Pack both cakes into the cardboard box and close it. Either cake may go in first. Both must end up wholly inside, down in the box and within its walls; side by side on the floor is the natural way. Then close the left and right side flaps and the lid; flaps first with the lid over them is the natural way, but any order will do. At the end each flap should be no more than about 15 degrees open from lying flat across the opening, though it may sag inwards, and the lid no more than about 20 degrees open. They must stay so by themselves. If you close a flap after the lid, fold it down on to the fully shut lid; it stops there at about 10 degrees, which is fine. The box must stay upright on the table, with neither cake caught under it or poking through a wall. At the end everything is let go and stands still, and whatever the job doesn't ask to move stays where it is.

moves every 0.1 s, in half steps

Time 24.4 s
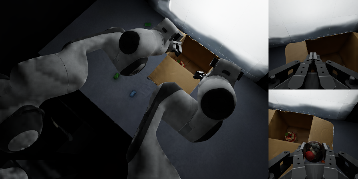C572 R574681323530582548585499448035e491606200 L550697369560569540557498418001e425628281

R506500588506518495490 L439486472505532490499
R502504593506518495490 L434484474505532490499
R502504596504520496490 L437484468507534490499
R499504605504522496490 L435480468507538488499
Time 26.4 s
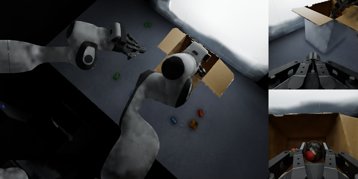C572 R570712353545579542571497430035e492651222 L514718372583555505509496400001e374651308

R511524506 L518522481509506495499
R511518506504502504490 L519512485509504495499
R511516506504502504490 L520500487509504495499
R510516507504502504490 L520492489510504496499
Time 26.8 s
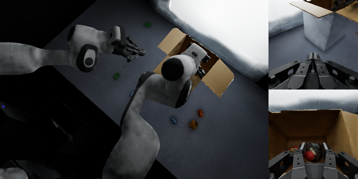C572 R570714354545579542571497430035e493653222 L514722371583555505508495400001e374654308

R508520506504500504490 L520488489511504495499
R508522506504500504490 L520486489511504495499
R508524506504500504490 L520486489510504496499
R508518506 L522488488510506496499
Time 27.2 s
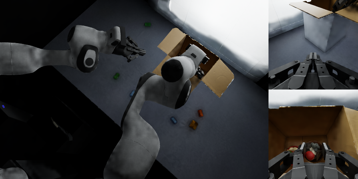C572 R570717354545579542571497430035e494655222 L514721371584554505508497400001e374654308

R508510506 L519490488507504496499
R510506505504502504490 L513492491504504496499
R508506503504502504514 L506494495
R508506503504502504508 L499496499
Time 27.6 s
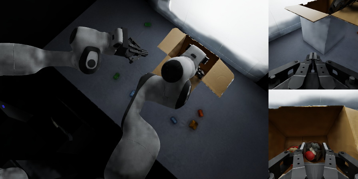C572 R570717354545579542571497430038e494656222 L517721370584553505506501400001e375654308

R508506503503502506508 L497496500
R508506503 L496496501
R507506502 L496496501
R503504500 L497498500
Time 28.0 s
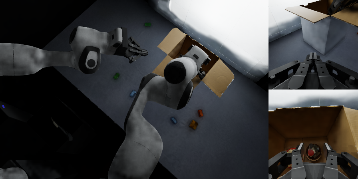C572 R572718354544579544571500429043e496658222 L517720370585553506506501400001e375654308

hold
R492498500 L499500496
R492498500 L499500496
R496498498 L499500496
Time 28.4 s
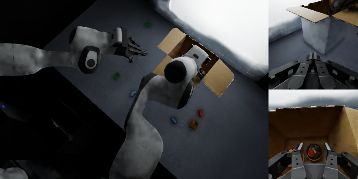C572 R572718355543579543571500429043e496659221 L516720370585552506506500400001e375655308

R497500497 L499500496
L499502496
L499502496
L499502496
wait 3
R502500496
R502500496
R502500496
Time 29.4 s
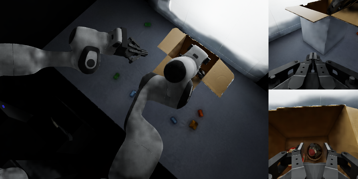C572 R571719355543579543571500429043e496659221 L516720370585553505506500400001e374655308

R502500496
hold
hold
hold
hold
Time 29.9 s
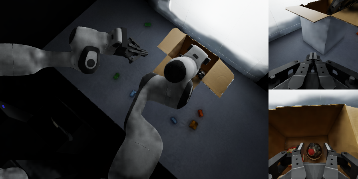C572 R571719354543580543571500429043e496659221 L516720370585552505506500400001e374655308

hold
hold
hold
hold
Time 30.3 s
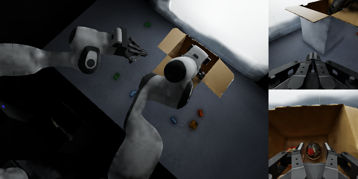C572 R571718354543580542571500429043e496658222 L516720370585552505506500400001e374655308

hold
R497468503503492497500
R497438503506486495500
R493412501506482495500
R490422498503484497500
